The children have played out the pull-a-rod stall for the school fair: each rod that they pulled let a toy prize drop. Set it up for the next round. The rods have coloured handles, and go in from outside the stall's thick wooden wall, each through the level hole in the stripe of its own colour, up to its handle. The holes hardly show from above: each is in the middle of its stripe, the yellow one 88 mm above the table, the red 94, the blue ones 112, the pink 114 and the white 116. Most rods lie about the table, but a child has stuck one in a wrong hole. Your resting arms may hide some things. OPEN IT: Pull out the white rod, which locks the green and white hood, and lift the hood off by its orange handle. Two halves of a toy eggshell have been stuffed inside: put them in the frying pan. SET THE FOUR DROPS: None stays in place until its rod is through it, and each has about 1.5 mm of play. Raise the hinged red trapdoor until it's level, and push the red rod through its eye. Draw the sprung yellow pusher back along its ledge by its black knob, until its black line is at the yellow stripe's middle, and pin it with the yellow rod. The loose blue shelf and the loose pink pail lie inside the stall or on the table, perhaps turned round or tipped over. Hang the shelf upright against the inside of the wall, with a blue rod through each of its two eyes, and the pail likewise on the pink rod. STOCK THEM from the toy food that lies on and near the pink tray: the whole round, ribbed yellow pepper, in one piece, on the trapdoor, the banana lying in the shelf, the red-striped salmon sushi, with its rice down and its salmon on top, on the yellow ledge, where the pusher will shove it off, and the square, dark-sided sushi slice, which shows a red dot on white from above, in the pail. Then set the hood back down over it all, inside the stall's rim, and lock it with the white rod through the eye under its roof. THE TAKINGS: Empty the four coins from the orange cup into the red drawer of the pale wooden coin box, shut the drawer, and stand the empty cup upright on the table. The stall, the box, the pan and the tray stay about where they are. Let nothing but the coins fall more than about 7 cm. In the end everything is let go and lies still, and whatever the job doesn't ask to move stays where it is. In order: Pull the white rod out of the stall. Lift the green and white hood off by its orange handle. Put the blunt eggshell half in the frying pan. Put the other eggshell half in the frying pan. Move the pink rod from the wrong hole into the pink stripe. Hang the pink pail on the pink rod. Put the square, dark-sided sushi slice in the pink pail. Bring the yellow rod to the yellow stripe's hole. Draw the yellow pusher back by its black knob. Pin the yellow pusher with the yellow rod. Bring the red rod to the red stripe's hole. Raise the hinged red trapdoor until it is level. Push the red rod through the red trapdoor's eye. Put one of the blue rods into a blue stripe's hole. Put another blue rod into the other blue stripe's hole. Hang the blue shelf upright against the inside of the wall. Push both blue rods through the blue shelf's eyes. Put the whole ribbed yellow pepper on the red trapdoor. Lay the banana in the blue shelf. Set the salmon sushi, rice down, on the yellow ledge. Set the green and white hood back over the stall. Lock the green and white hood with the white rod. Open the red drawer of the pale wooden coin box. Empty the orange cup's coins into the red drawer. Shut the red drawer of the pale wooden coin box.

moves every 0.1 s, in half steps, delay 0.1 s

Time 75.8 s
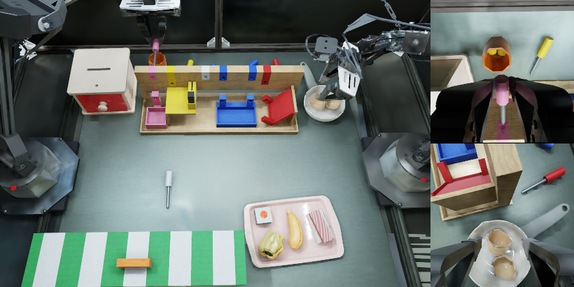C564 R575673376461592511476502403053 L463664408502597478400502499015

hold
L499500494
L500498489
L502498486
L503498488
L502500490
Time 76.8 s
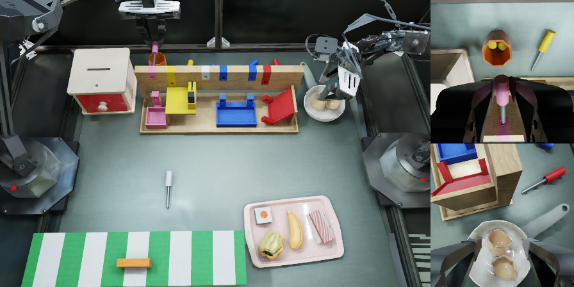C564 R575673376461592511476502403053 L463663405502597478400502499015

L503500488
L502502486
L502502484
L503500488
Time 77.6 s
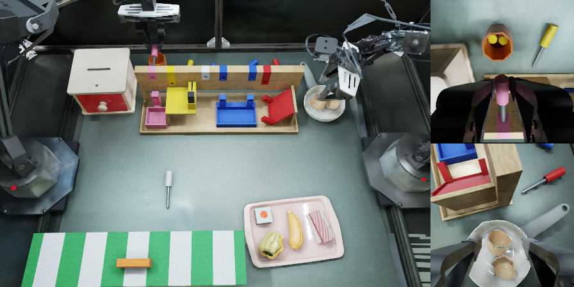C564 R575673376461592511476502403053 L463663402502598478400501499015

hold
hold
L504498498
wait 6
L503500492
L503500483
L503500477
L502500475
L502500484
L502498490
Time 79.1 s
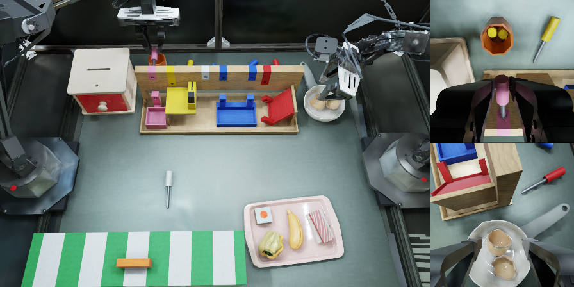C564 R575673376461592511476502403053 L463663399502597478400501499015

L502500495
L502500495
L502500495
L500500496
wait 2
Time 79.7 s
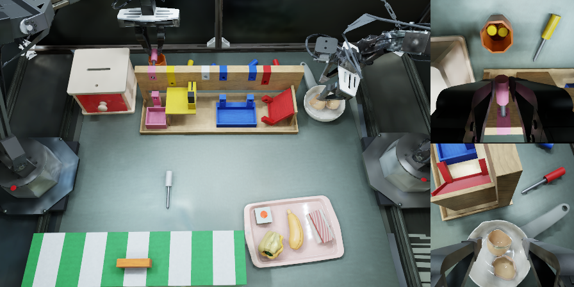C564 R575673376461592511476502403053 L463663398502597478400501499015

hold
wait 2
L502498499500502500514
L503500501500502500510
L501500502500502500507
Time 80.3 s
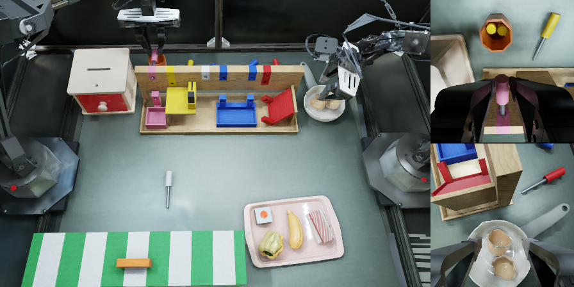C564 R575673376461592511476502403053 L464663397502597477400502499020

L493500510
L492500510
L492500510
L492500510
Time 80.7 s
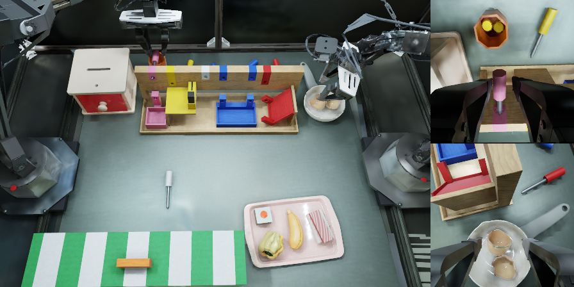C564 R575673376461592511476502403053 L464663397502597477400502500024

L494502507
L494510536
L490518561500498500500
L477524561
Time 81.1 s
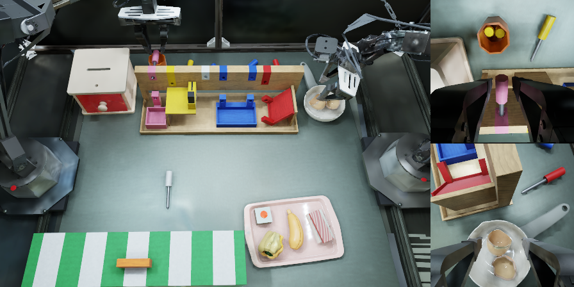C564 R575673376461592511476502403053 L464663400503598478400503500024

L467524548
L473516512
L482508480
L494506463499504503500
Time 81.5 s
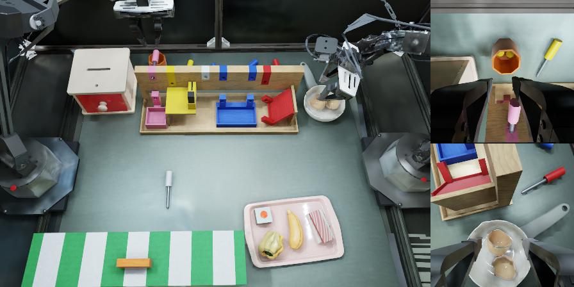C564 R575673376461592511476502403053 L459665408503598478400503498024

L507496457
L511498460
L510498463
L505498467
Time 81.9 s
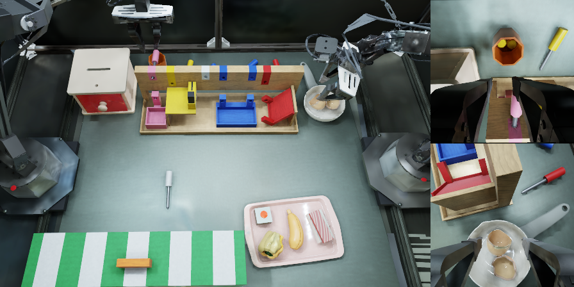C564 R575673376461592511476502403053 L458665403502598478400502499024

L502498466
L503500472
L505502478
L502506484
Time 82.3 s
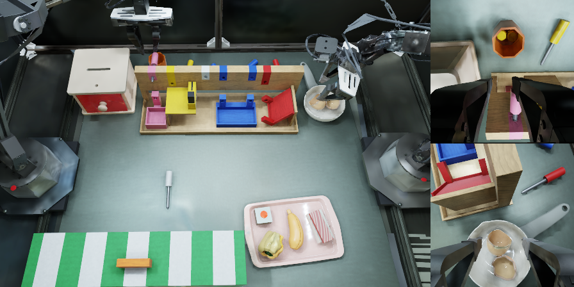C564 R575673376461592511476502403053 L458664400502598479400502499024

L503504488
L503504488
L503504488
L504502489
L503502492
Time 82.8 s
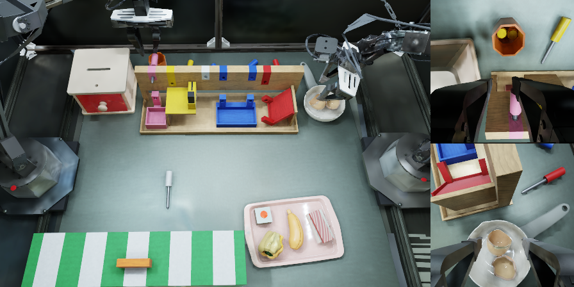C564 R575673376461592511476502403053 L459664399502598478400502499024

hold
hold
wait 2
L499498494
L500496485
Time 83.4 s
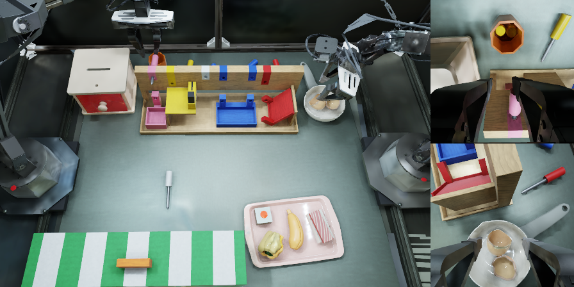C564 R575673376461592511476502403053 L459664398502598478400502500024

L500496480
L501496478
L502498484
L501500493
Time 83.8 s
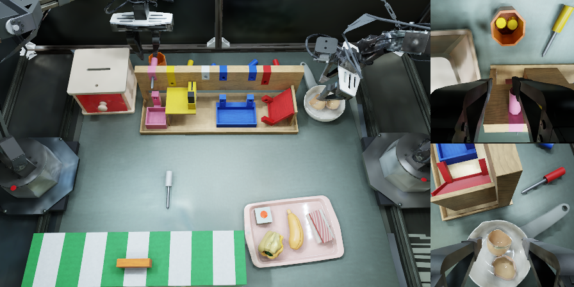C564 R575673376461592511476502403053 L459664395502598479400502499024

L502502495
L502502495
L502500495
L502502495
L500502496
L502502495
L502500495
L502500495
L501500497
L501500497
L503500497
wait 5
L497482523
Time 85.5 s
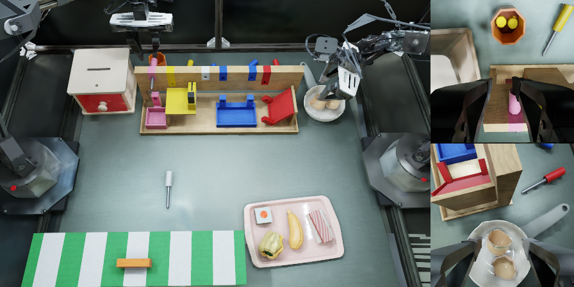C564 R575673376461592511476502403053 L459664394502598479400502499024

L491460548500498500500
L500442524507488501511
L505432498516474502511
L508444444528460498506
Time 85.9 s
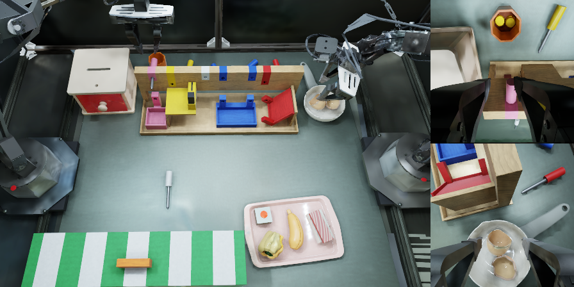C564 R575673376461592511476502403053 L460657395501598478400500496031

L510462399535454495500
L510486386538498503500
L506500392537542514500
L503544439531538515500
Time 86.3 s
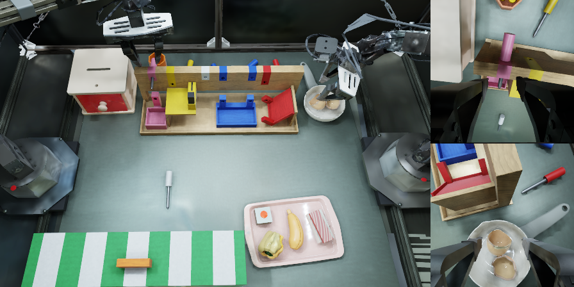C564 R575673376461592511476502403053 L463650376502600497401501486034

L502584484525516506500
L497586517519500498500
L496570520516498493500
L495544518509498496500
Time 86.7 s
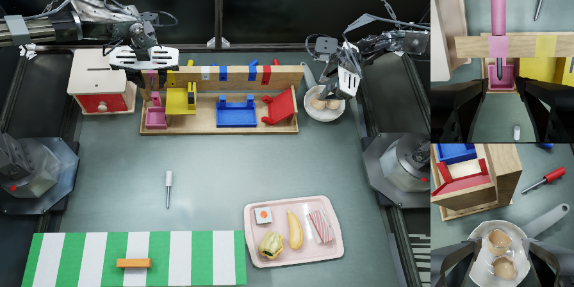C564 R575673376461592511476502403053 L464661369500599511400500500034

L497522517505498498500
L496508520
L493508519
L493506519
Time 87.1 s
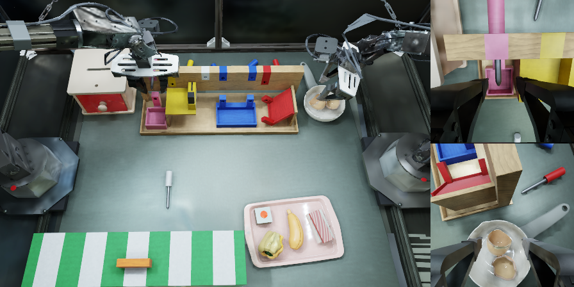C564 R575673376461592511476502403053 L465664369502599513400502500034

L493504519
L494504516
L494504511
L497504508
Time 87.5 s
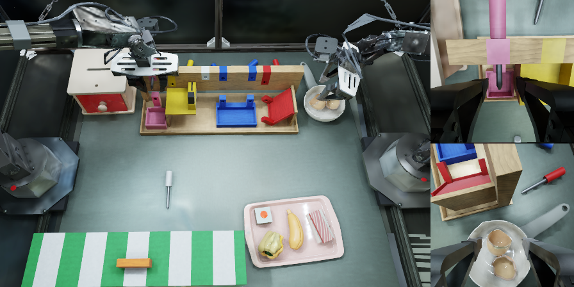C564 R575673376461592511476502403053 L464665370502599514400502500034

L497504503
hold
hold
hold
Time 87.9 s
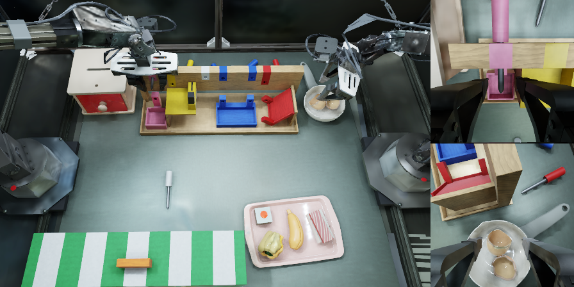C564 R575673376461592511476502403053 L464665371501599514400502499034

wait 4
L500520500
L502540499
L501548502
L501544502
L501538502
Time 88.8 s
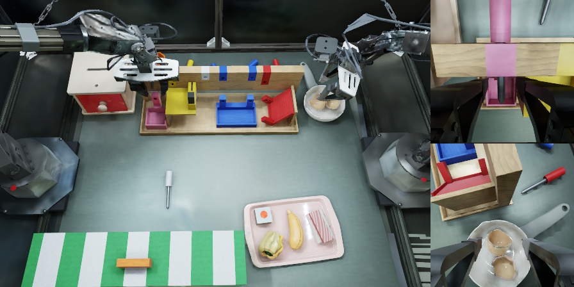C564 R575673376461592511476502403053 L464671371501599514400501499034

L500534500
L498520501
L502510499
L504502498
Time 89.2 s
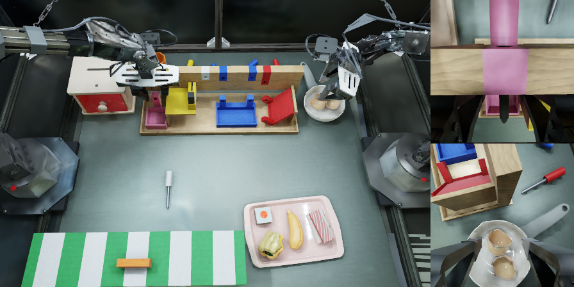C564 R575673376461592511476502403053 L463676371501599514400501499034

L504500498
L505500496
L505500498
L505500498
L504500498
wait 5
L504500498500500500467
L504500498500500500467
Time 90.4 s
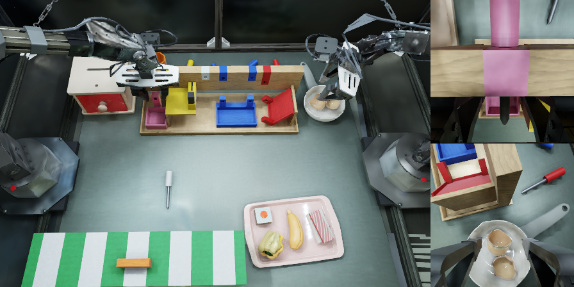C564 R575673376461592511476502403053 L463677371501599514400501499027

L502498499501500502481
L500496500501500502483
L500498500501500502483
L502498499500500500483
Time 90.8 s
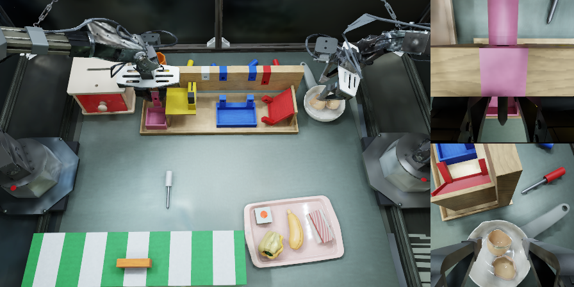C564 R575673376461592511476502403053 L464677371501599514400501498019

R466474482478506499460 L506472499501500497490
R434446466455512498460 L513448499504502494490
R405410459443520495461 L509452472502502495490
R392388461439528492480 L500470447501500497490
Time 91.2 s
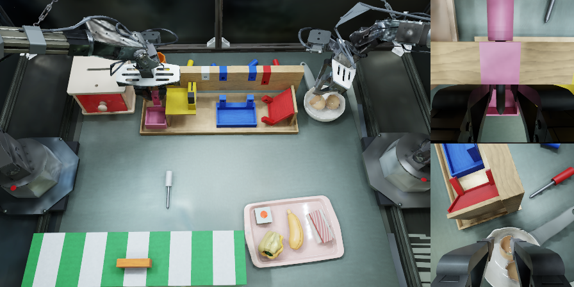C564 R568668372463593498468485406012 L464674370501599514400501498019

R379388475444538492500 L501452445501500497490
R366396490450546492500 L504428454500500496490
R353424514460552498500 L494436437498500496490
R344444528469554505500 L485458417499500498490
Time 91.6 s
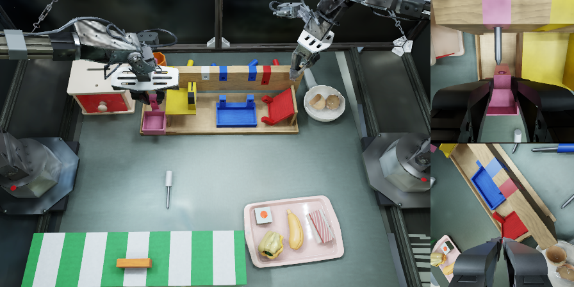C564 R547651370464590476442458430000 L465666361501599514400502499019

R337462538474556510500 L493482455
R335468537473556512500 L500496509
R333476533472554515500 L498500549
R332480531471554518500 L501500556
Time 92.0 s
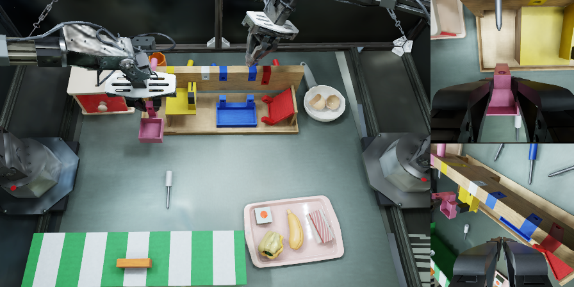C564 R520647376452584474423446466000 L464662355502599513400502500019

R332490531470552522500 L498502545
R333496533472548526500 L495508533501498502490
R339510542474546529500 L498504521
R344518548477546532500 L499502513
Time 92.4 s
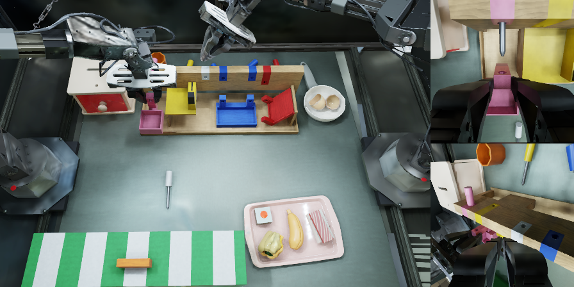C564 R495650382439575476422437502000 L464663360501599513400501499019

R356528560478548534500 L500498511
R365538565480548533500 L500496511
R392534557483544530500 L500496509
R414526547487538525500 L500496509
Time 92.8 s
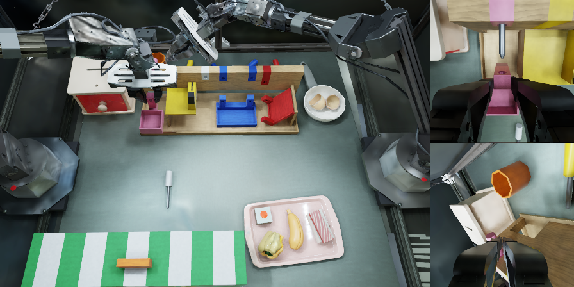C564 R468663394420559488441429538000 L464664361500599513400500499019

R451488522496524520500 L499496507
R479454503505514515500 L498498505
R490444493508504512500
R494442492508500507500
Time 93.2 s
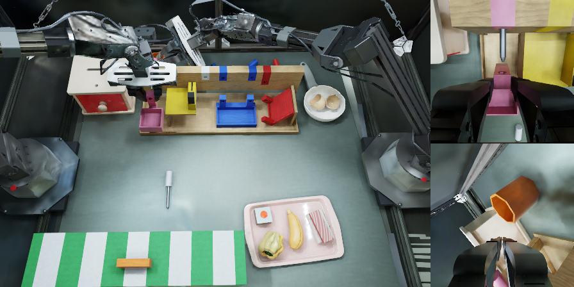C564 R461671398415553497453428551000 L464663362500599513400500499019

R493430494509498509500
R493432494509498509500
R493432494509498509500
R495432494508498507500
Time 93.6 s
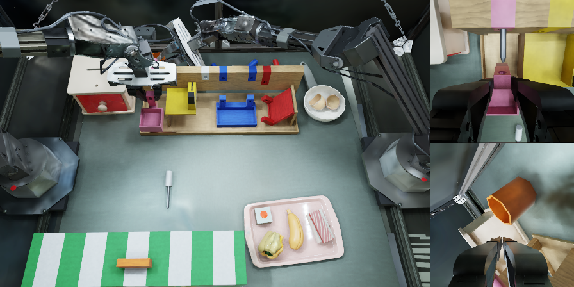C564 R461671398415553498454427551000 L463663362500599514400500499019

R494446492507498506500
R496468495
R499488498
R500496500
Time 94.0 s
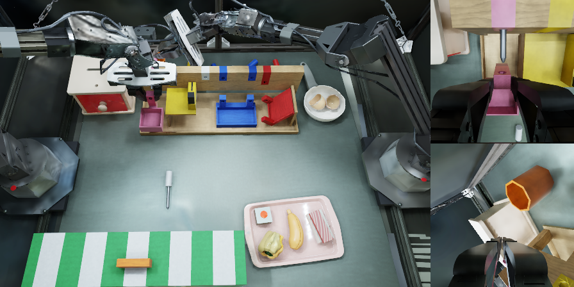C564 R460663397413550499455424548000 L463663362500599514400500499019

R502496504
hold
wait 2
R499492498 L502500505
R498486495501500502500 L502498510
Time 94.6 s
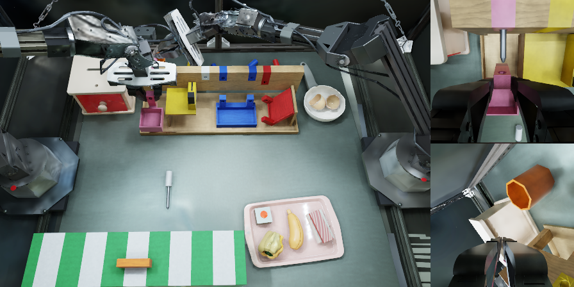C564 R460663397413550499456424548000 L464663362500599514400500499019

R499500492 L502498514
R500510489497498499500 L499504513
R500516491 L500504511
R499512492 L500506509
